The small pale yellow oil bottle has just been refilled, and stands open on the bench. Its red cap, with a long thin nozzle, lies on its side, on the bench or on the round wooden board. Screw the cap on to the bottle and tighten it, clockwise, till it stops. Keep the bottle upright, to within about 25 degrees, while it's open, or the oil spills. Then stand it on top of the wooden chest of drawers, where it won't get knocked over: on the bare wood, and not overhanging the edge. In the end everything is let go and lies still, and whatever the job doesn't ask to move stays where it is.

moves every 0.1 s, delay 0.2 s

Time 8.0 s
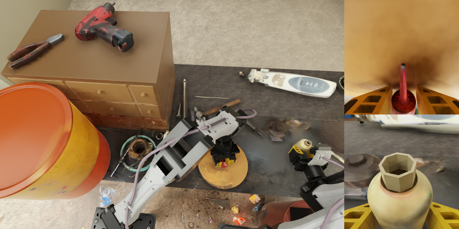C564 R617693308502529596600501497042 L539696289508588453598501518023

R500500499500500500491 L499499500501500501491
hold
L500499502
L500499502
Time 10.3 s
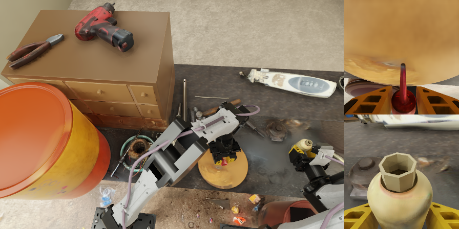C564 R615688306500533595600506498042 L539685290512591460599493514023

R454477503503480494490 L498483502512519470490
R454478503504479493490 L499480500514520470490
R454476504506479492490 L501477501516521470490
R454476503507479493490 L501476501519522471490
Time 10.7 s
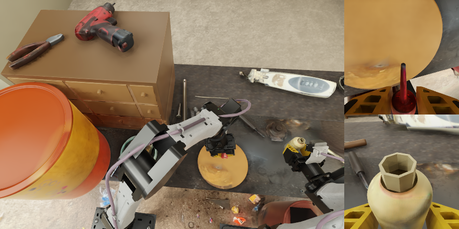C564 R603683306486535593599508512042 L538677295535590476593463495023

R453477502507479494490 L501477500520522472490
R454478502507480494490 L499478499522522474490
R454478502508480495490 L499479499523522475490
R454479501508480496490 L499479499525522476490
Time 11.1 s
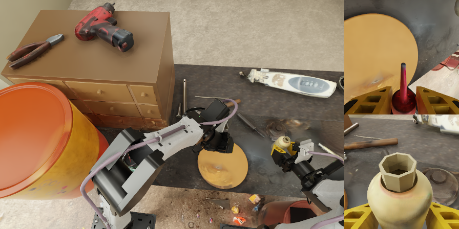C564 R589680306469536588595507531042 L538671298557582490576443468023

R453479500508480497490 L499479498526522477490
R453479500508481497490 L499480498527521479490
R454479500509481498490 L499480497528521480490
R454481500508482499490 L498481497530520482490
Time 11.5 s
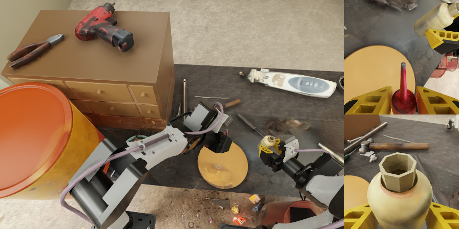C564 R576677306455535582589506546042 L538666301573569502557442442023

R454482499508483500490 L497481497531519483490
R459484499507485500490 L497482497532518484490
R466485500506488501490 L498482497533518485490
R475487501506491500490 L501487495531518487490
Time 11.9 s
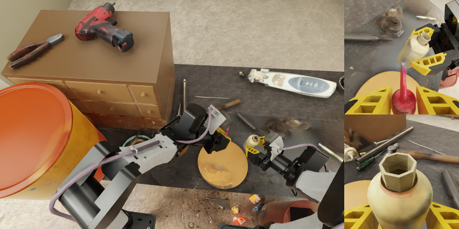C564 R560674306439532573578504563042 L538659306587548513535460415023

R479488501505493501490 L504491493529517488490
R485489500503496502490 L507501491521516491490
R491490500502498502490 L508513489513515494490
R494490499502499502490 L505517489505512498490
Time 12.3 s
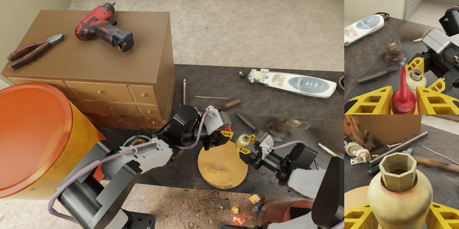C564 R553673306434531568572501570042 L539650309595527517520491402023

R496490500503499501490 L502514488501510500490
R496490500503498501490 L500509489501508500490
R496491500503498501490 L500508491500507500490
R496492500503498501490 L500508491500507500490
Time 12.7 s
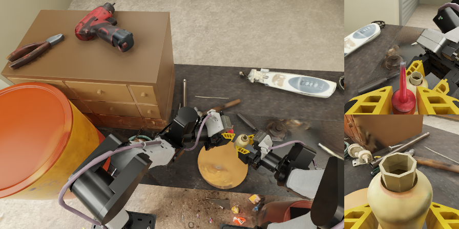C564 R552673306433531568572502570042 L541652308596523513514498401023

R497495499 L500508492500507500490
R498497499 L500508493500505500490
R499498499 L499505496500503500490
L499502498
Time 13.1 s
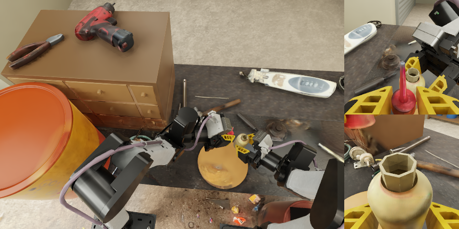C564 R551671306432529568571501571042 L541653307597523510510498401023

L499502499
L499502500
L499502500
hold
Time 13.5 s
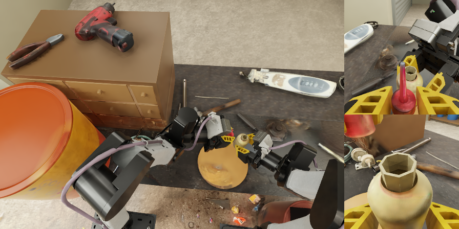C564 R551671306432528567570500571042 L541654306597523507508498400023

hold
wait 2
L505498500501500500505
L510495499
L518492498502500501500
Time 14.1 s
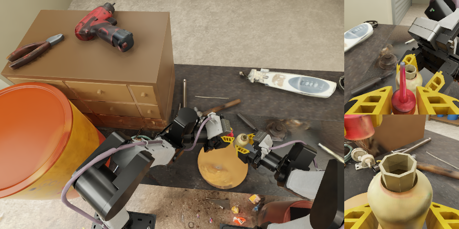C564 R551671306432528567570500571042 L541654306597523507508498400023

L524489500503499501500
L525485502504499500500
L523486505505498500500
L520491505504498500500
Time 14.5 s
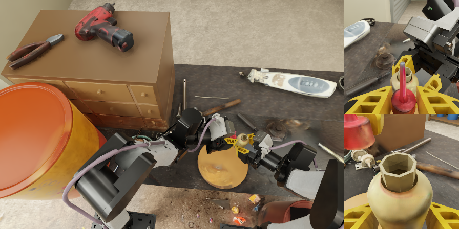C564 R551671306432528567570500571042 L544654304597525506507497400023

L517492504503498499500
L515493504503498499500
L515495504
L516496503
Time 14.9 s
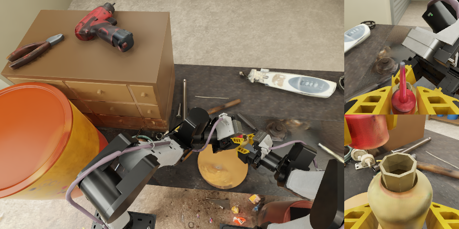C564 R551671306432528567570501571042 L548653304597525507507499400023

L514496503
L514497503
L514497504
L512497504
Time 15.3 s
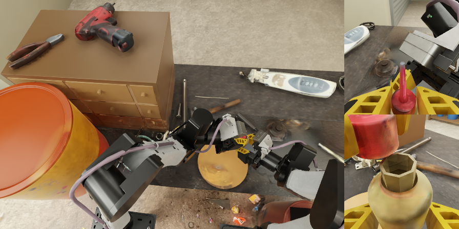C564 R551671306432528567570501571042 L551653304597525506507501400023

L510496504
L508496504
L508496504
L507496504
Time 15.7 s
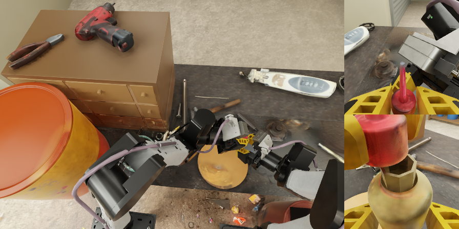C564 R551671306432528567570501571042 L552653304597525507507501400023

L507496504
L506496503
L504496502
L503496501
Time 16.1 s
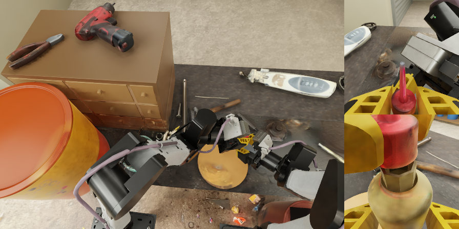C564 R551671306432528567570501571042 L553653305596525508508502400023

L501497500
L501498499
hold
hold
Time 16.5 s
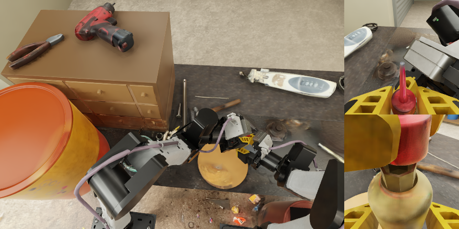C564 R551671306432528567570501571042 L554653305596525509509502400023

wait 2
L500500498
L499501496
L499502496
L499503497
L498504498
L498507498
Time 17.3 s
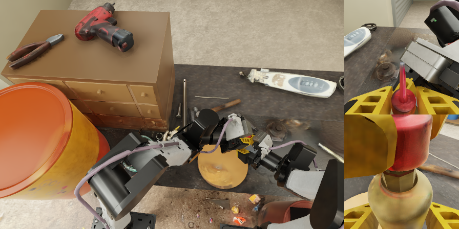C564 R551671306432528567570501571042 L554653305597525509509502400023

L497510499
L497513498
L496515498
L496515498
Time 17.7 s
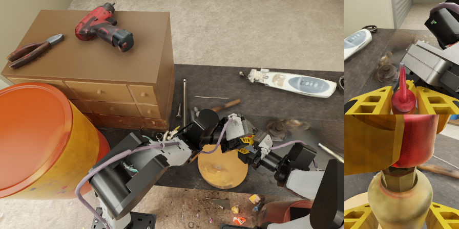C564 R551671306432528567570501571042 L555652305597523509509503400023

L496513497
L495512497
L495511497
L495511497
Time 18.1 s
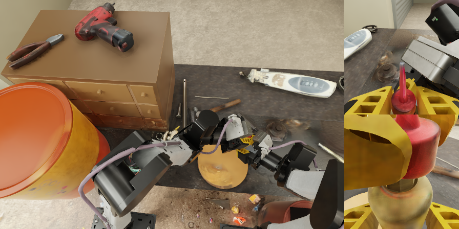C564 R551671306432528567570501571042 L555654305597523509509503400023

L495511497
L495511497
L495511497498500502500
L496511497498500502500
L497509498
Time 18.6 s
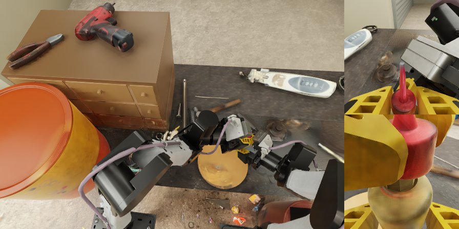C564 R551671306432529567570501571041 L555654305597523509509503400023

R499499500 L498506499
hold
hold
hold
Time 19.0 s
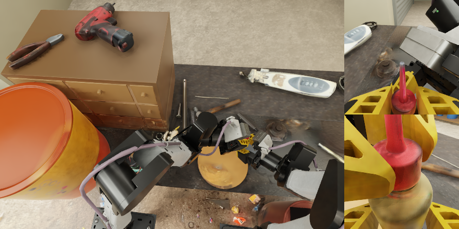C564 R551671306432529567571501571041 L554656305597524510509502400023

R499499500500498500490 L499502498499504500500
R499499500500496500490 L499505498499507500500
R500497501501494500490 L501504497500512500500
R501494504504492498490 L502502496501516500500
R501492506506490498490 L503500496502518499500
R501492505508489498490 L503500495503519499500
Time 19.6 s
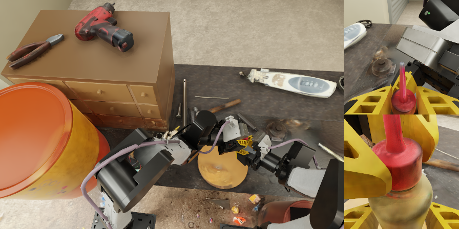C564 R550672304429531563568506573041 L553657304597525503504499400023

R500492504509488499490 L503501494503520499500
R501490504510488499490 L502500495504520498500
R501489505511489499490 L502500496504520497500
R501489506512489500490 L502500496505519497500
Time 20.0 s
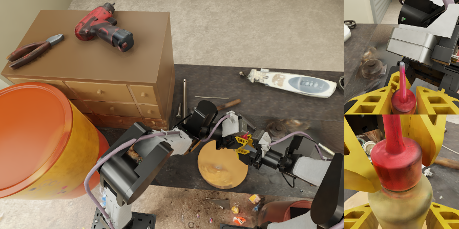C564 R550672304424534555561509579041 L553658304596526487487497401023

R500489505511489501490 L502501496505519497500
R501489506511489501490 L502501496506519496500
R502488507512491501490 L503501497507517495500
R502489508512493501490 L503502498508515494500
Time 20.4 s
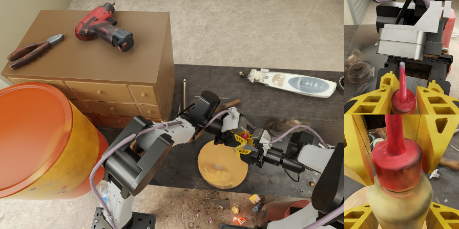C564 R550672304418534546551508585041 L553658304591526469470493405023

R501490507510496501490 L503503499508510494500
R501491506508499502490 L504503499508506495500
R500491505505500504490 L503504500506503497500
R500491505503501505490 L504504501504502499500
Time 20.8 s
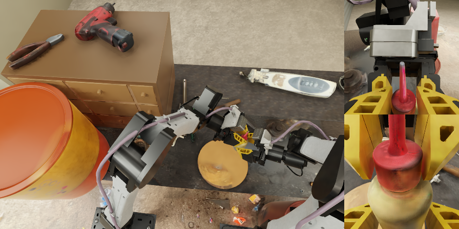C564 R550671304415533541544501590041 L553657303587524458457496410023

R500492505502501505490 L504504501503501499500
R500493504501501505490 L504505501
R500494503501501504490 L503507500
R500495502501501503490 L503508499
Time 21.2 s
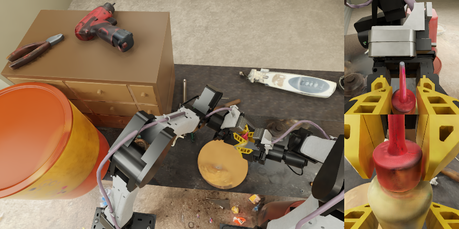C564 R550671305415532542544499590041 L553656304587523457456500410023

R500496502 L503508499
R500497502 L503509499
R500497502 L503509499
R500498501 L503510499
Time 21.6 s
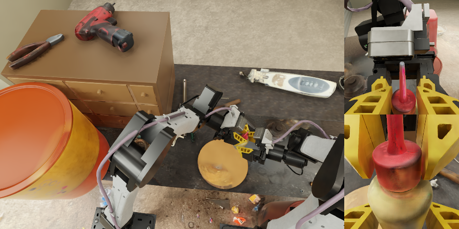C564 R550670305414530542544499590041 L553655304587522456455501411023

R500498501 L503510499
L503511499500499503500
L503511499500499503500
L503511499500499503500
